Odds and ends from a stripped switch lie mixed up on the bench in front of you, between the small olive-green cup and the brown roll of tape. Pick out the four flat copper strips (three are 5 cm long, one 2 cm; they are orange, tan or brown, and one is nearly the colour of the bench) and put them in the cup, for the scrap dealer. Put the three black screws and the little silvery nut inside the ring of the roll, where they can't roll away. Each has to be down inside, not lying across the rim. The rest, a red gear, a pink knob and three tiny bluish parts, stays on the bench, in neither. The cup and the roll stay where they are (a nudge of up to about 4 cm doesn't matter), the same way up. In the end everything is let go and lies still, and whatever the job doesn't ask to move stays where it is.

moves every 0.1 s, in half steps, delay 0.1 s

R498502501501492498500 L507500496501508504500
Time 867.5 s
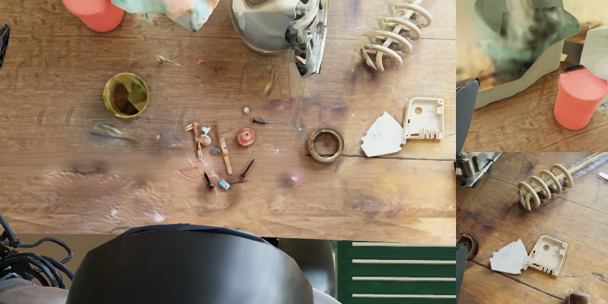C587 R567629256471561574594502535082e566623194 L432630292539528588592498460082e434637220

R496504501500484494500 L516502491500514508500
R495506504501474489495 L525502487502524514500
R495506504501470487495 L529500483503528518500
R495506504502472487500e512472482 L527498486504526515500
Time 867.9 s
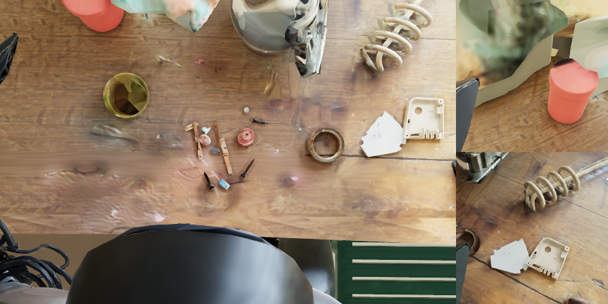C587 R566630257465561571590499544079e567623193 L435631290546529584588502452082e433637219

R497506503502472485500e513466480 L527498486502526516500
R489504505503466489500 L529500483502528516500
R488500508505468490500 L527500484502526516500
R489504505504470491493 L527502484502526516500
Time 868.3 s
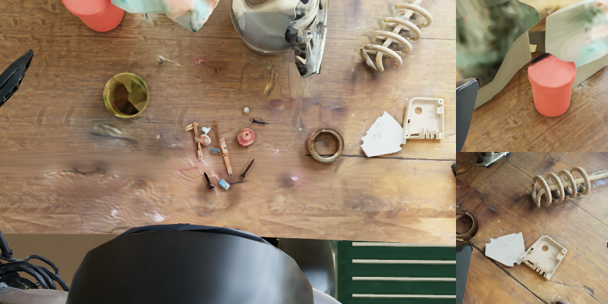C587 R566631257459564565581492559077e569618191 L439631287556533576578511438082e432635217

R493504504503468489493e516470498 L529500483503528518500
R497504503502470487500e518464497 L527500484502526516500
R493502504505468488500 L526502482502528516500
R490500507507468490500 L526502482503528518500e478478490
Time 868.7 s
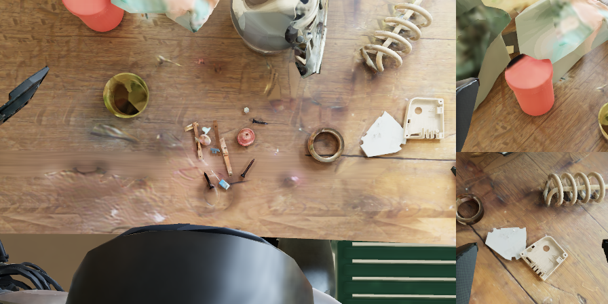C587 R565633257452567557568487572071e571614192 L444631284564537567566518427082e430634216

R491502505504470491500 L524502483502526516500e476474488
R495504504502472487493e517466508 L529500483504528513500
R499506502502470485493e519460509 L531498485503528512500
R495502504505470488495 L529498483504526513500
